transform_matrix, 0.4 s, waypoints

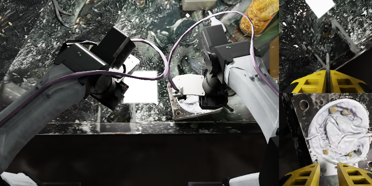R 253 -194 88, -2 -1 -100, 100 -3 -2, 22. L 250 59 140, 14 -10 -98, -60 -80 0, 5. Camera 8 -9 861, 32 -1 -95, 0 -100 0
right matrix: 0.026 1.000 -0.017 0.253 1.000 -0.026 -0.006 -0.194 -0.006 -0.017 -1.000 0.088; gripper: 0.022
left matrix: 0.789 -0.599 0.139 0.250 -0.590 -0.801 -0.103 0.059 0.173 0.000 -0.985 0.140; gripper: 0.005

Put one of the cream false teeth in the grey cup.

right matrix: 0.034 0.999 -0.001 0.252 0.999 -0.034 0.002 -0.191 0.002 -0.001 -1.000 0.087; gripper: 0.021
left matrix: 0.788 -0.600 0.139 0.250 -0.591 -0.800 -0.103 0.059 0.173 -0.001 -0.985 0.141; gripper: 0.000
